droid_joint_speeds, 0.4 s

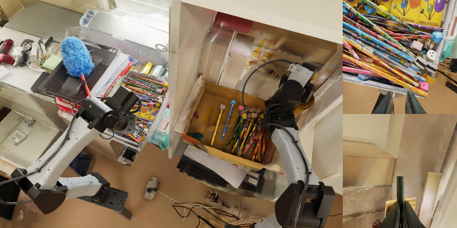R joints 12 99 84 23 48 -18, 513 -327 398, 81 -58 10, -59 -78 20, 6. L joints -22 68 81 -83 -10 -28, 224 251 246, 38 4 -92, 14 -99 1, 14. Camera -97 -2 962, 50 13 -86, 28 -96 2

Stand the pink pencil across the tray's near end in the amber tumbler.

[0.00, 0.00, 0.00, 0.00, 0.00, 0.00, 1.00, 0.66, 0.17, -0.21, 0.19, 0.11, -0.44, 0.86]
